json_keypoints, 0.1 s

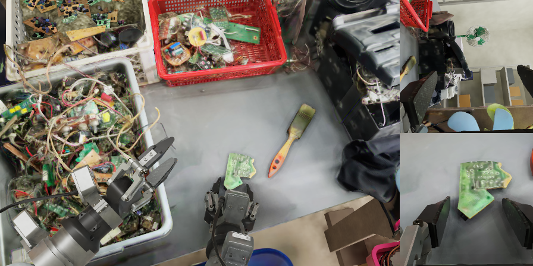R 561 -71 12, 77 -27 -58, -38 -92 -8, 58. L 569 38 234, 57 -82 0, 0 0 100, 82. Camera 336 35 825, 40 -7 -92, -18 -98 0
{"right": {"points": [468.4, -39.2, 81.2, 575.6, -35.3, 14.8, 546.2, -107.4, 8.9]}, "left": {"points": [499.8, 136.7, 233.8, 568.8, 38.3, 284.4, 568.6, 38.5, 182.7]}}

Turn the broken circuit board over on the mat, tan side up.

{"right": {"points": [469.1, -39.6, 81.2, 576.5, -35.7, 15.0, 547.1, -107.9, 9.2]}, "left": {"points": [499.9, 136.7, 233.9, 568.8, 38.2, 284.8, 568.5, 38.5, 182.3]}}
